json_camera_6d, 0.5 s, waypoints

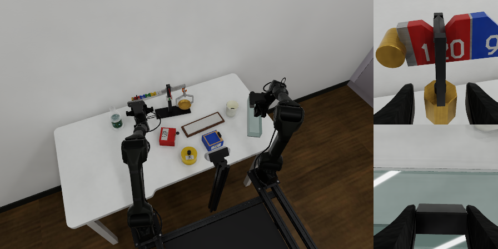R 376 -66 1326, -19 48 86, 13 -86 50, 36. L -266 -115 1375, -22 -62 75, 97 -19 13, 39. Camera 1181, 0 -58 -81
{"right": {"position": [0.376, -0.066, 1.326], "rotation": [-0.973, -0.205, -0.105, 0.126, -0.855, 0.503], "gripper": 0.036}, "left": {"position": [-0.266, -0.115, 1.375], "rotation": [-0.061, -0.763, -0.644, 0.974, -0.186, 0.127], "gripper": 0.039}}

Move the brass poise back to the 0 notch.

{"right": {"position": [0.406, -0.192, 1.227], "rotation": [-0.941, -0.335, -0.049, 0.320, -0.928, 0.188], "gripper": 0.025}, "left": {"position": [-0.267, -0.117, 1.379], "rotation": [-0.056, -0.765, -0.641, 0.975, -0.182, 0.131], "gripper": 0.040}}
